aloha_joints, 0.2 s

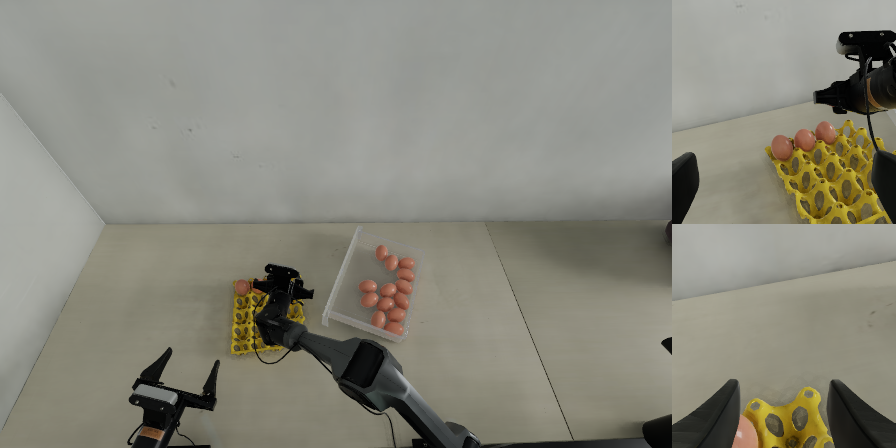R joints 58 136 -104 -74 55 114, 446 71 119, 87 -9 -48, -17 -98 -11, 48. L joints -9 1 0 -21 10 28, 182 254 215, 97 -21 -12, -22 -97 -13, 99. Camera -49 -26 968, 63 -4 -78, -3 -100 3
[-0.160, 0.020, 0.006, -0.367, 0.179, 0.489, 1.00, 1.006, 2.371, -1.821, -1.287, 0.961, 1.982, 0.48]

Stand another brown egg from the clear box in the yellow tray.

[-0.160, 0.020, 0.006, -0.367, 0.179, 0.489, 1.00, 0.922, 2.246, -1.704, -1.101, 0.872, 1.989, 0.47]
